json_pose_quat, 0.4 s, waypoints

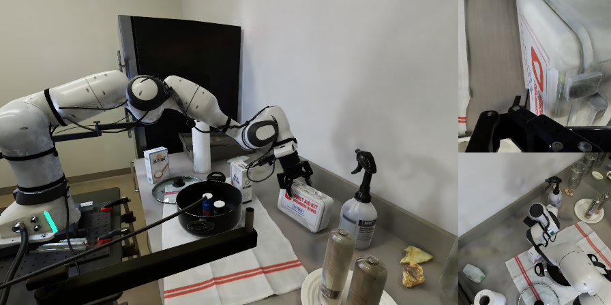R 823 -216 102, 21 -41 -89, 98 11 18, 89. Camera 258 -797 564, 38 85 -36, 91 -41 0
{"arm": {"position": [0.823, -0.216, 0.102], "rotation": [0.221, 0.661, 0.712, -0.081], "gripper": 0.089}}

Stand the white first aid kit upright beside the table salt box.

{"arm": {"position": [0.827, -0.217, 0.092], "rotation": [0.229, 0.659, 0.713, -0.069]}}
